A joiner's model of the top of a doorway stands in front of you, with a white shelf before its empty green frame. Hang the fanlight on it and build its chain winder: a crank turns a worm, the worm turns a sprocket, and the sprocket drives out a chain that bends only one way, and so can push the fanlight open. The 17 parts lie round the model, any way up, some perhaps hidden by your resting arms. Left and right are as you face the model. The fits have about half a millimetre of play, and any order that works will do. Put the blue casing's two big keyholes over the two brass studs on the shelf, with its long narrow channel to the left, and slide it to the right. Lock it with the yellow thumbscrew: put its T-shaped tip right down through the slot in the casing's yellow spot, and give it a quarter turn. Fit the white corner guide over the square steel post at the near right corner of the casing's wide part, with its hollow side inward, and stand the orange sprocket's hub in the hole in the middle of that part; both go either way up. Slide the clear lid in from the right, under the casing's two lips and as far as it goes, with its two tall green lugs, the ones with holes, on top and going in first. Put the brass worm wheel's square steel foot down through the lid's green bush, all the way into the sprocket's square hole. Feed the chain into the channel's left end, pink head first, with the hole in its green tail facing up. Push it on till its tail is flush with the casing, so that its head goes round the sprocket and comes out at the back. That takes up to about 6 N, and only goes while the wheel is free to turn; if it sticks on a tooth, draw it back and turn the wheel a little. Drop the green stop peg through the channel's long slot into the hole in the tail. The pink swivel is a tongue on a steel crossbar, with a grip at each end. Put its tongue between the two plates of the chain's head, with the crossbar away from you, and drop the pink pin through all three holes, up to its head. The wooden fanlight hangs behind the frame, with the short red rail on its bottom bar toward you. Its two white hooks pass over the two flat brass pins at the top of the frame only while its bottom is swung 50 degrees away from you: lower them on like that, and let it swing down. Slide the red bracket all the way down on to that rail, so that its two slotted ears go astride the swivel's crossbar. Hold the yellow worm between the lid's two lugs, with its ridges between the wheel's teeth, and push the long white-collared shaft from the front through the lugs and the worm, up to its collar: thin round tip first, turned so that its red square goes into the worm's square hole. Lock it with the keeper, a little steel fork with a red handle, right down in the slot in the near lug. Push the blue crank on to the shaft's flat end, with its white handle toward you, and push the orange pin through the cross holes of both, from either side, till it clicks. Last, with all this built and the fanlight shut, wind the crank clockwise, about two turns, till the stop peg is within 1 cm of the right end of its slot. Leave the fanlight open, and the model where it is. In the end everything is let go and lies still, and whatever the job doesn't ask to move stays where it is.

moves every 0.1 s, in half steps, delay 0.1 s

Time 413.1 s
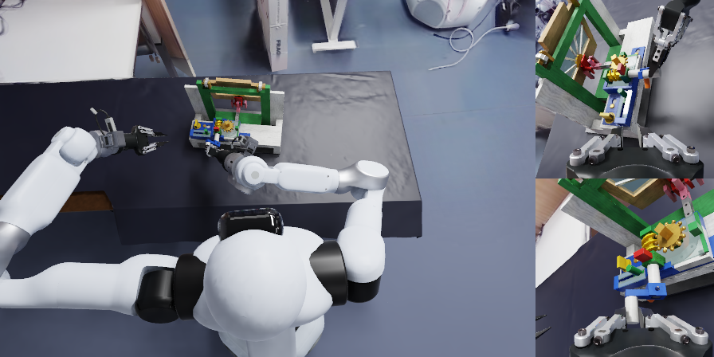C570 R440754374443561554570571494017e573730329 L410739376553573542514542410019e356657257

R522498498
R516502497
R518504498
R518504498
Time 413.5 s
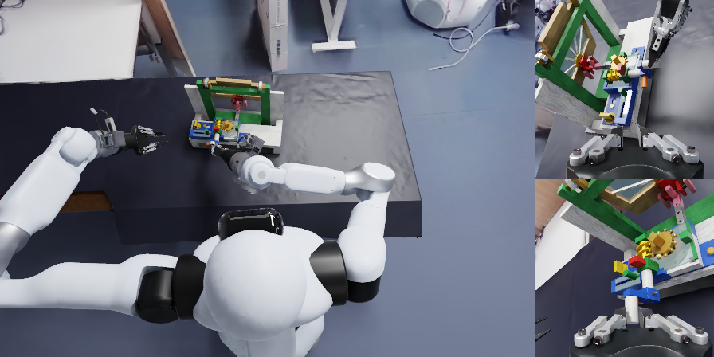C570 R444753373443561555570571494017e576730328 L410739376553573542514542410019e356657257

R514504497
R508504499
R504504498
R502504498
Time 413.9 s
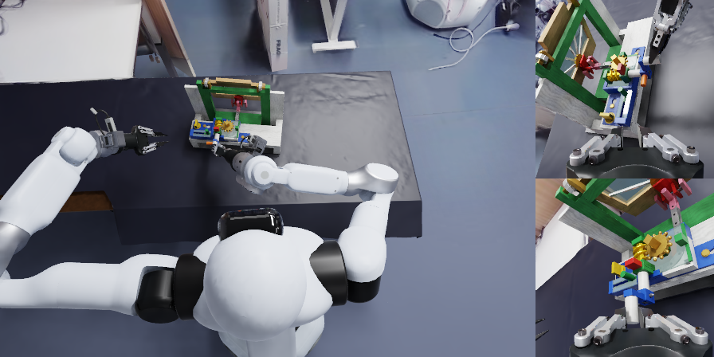C570 R446753373443561555570571494017e578729327 L410739376553573542514542410019e356657257

R502504498
R502504498
R502504498
R502504498
R502504500
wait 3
R506504499
R512506499
R514508497
R514510499
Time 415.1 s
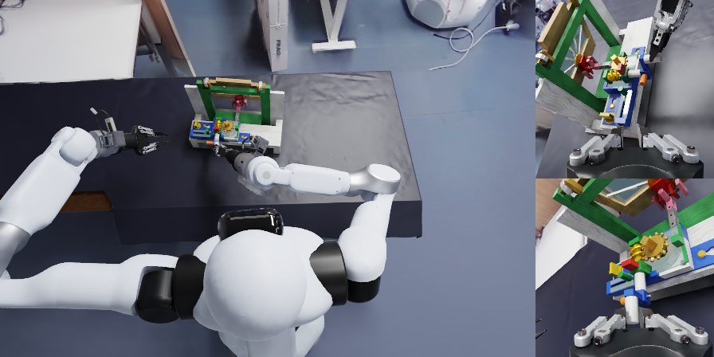C570 R448754373443561555570571494017e580729326 L410739376553573542514542410019e356657257

R512510499
R512508499
R508504499
R504504498
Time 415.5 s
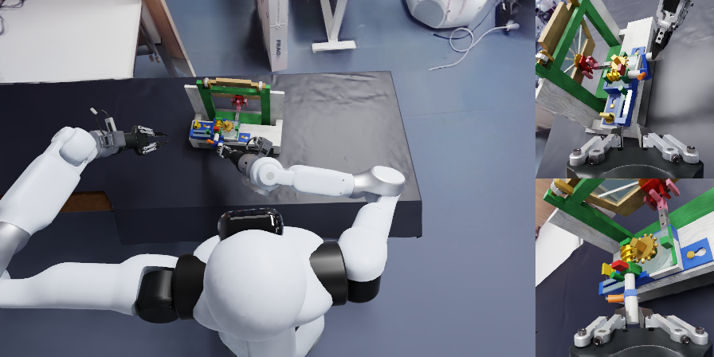C570 R451756373443562554571570493017e583729325 L410739376553573542514542410019e356657257

R502502500
R506506499
hold
R502502500
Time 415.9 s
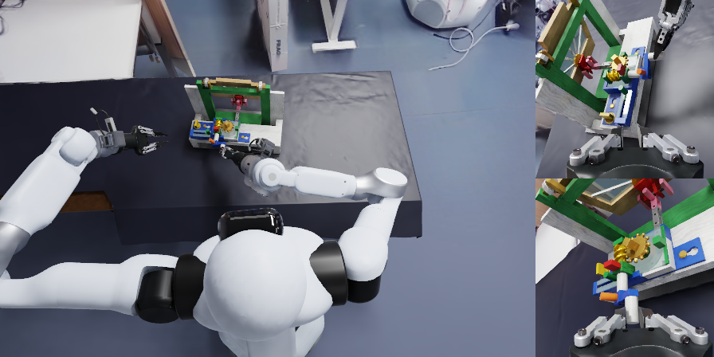C570 R452758373444562554571570493017e585730323 L410739376553573542514542410019e356657257

R500502500
R502506500
R502504500
hold
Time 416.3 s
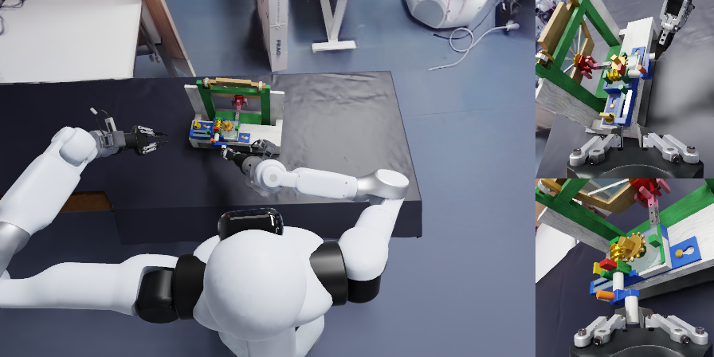C570 R453760373443562554571571493017e586730322 L410739376553573542514542410019e356657257

R498496502
R498496502
R498496502
R498496502
R498496502
R498496502
R498496502
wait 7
R500500500500498500516
R500500500500498500516
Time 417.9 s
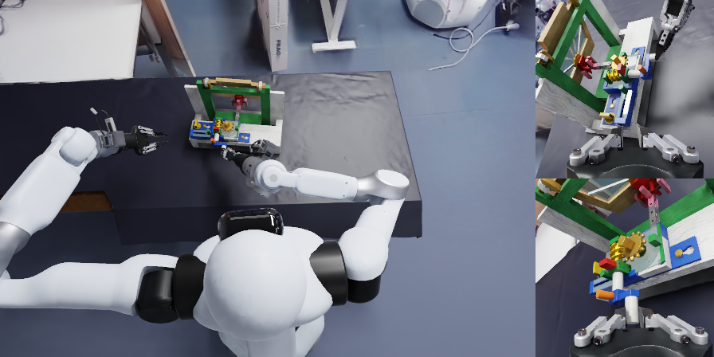C570 R453760373443562554570571494017e586730322 L410739376553573542514542410019e356657257

R502500500500500500514
R502500500500500500505
hold
hold
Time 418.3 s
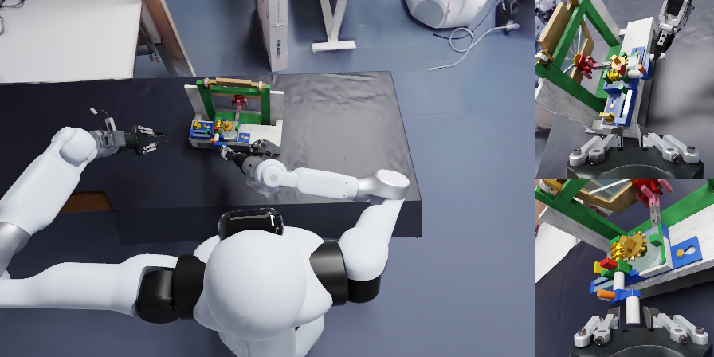C570 R453760373443561554570571494032e586730322 L410739376553573542514542410019e356657257

hold
R515484485
R531468471
R544448454
R552436442
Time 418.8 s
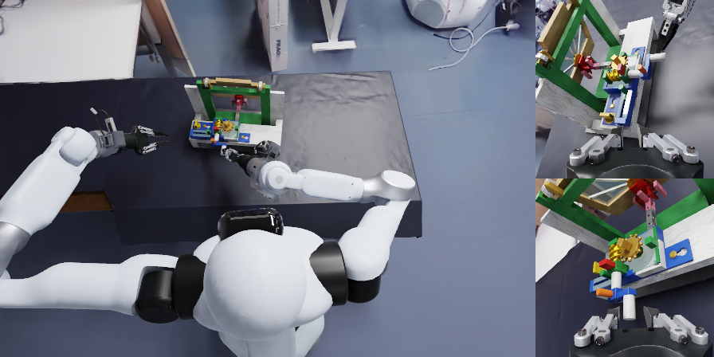C570 R458756369443562554571570494032e590728321 L410739376553573542514542410019e356657257

R532454463
R507480487e507504491
Re497510494
R498500496
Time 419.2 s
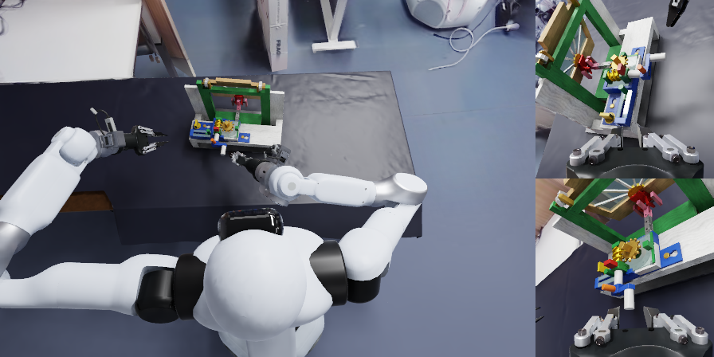C570 R463749363443562554571571495032e595726318 L410739376553573542514542410019e356657257

R496500496
R496500498
hold
hold
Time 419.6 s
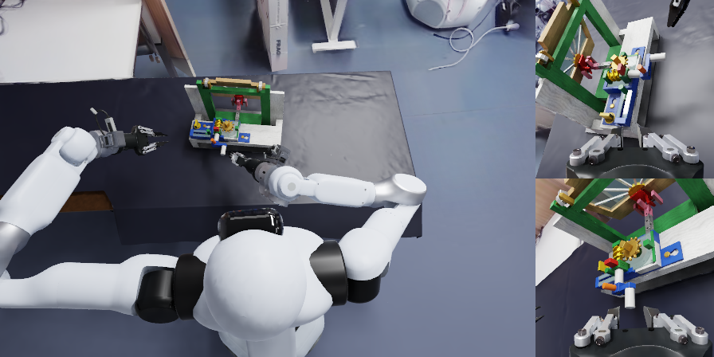C570 R463749363442561554570571495032e595726318 L410739376553573542514542410019e356657257

hold
hold
hold
hold
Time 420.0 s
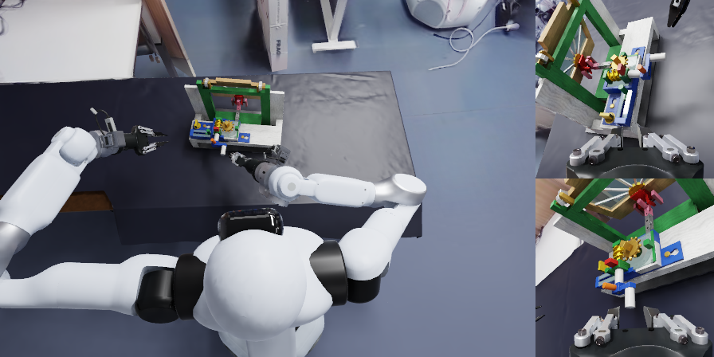C570 R463749363442561554570571495032e595726318 L410739376553573542514542410019e356657257

hold
hold
hold
hold
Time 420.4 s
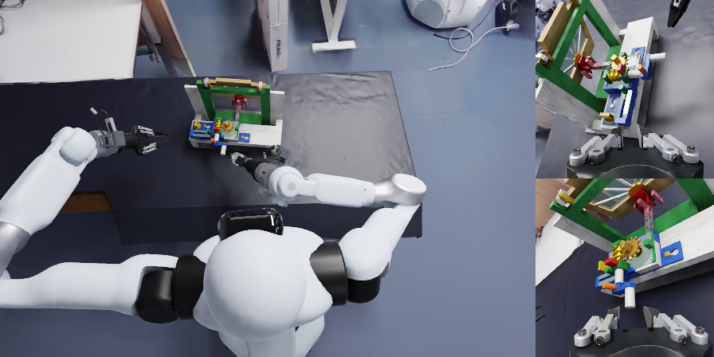C570 R463749363442561554570571495032e595726318 L410739376553573542514542410019e356657257

hold
hold
hold
hold
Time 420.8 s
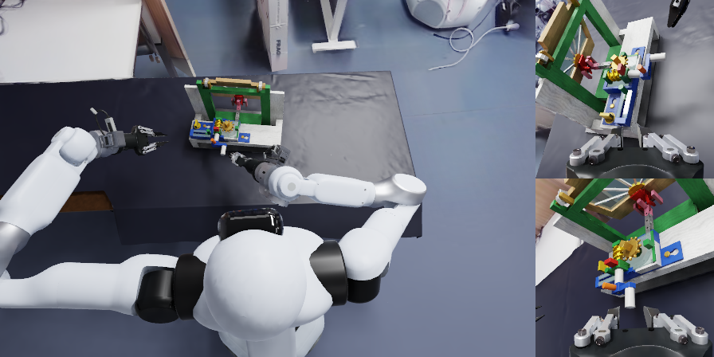C570 R463749363442561554570571495032e595726318 L410739376553573542514542410019e356657257

done
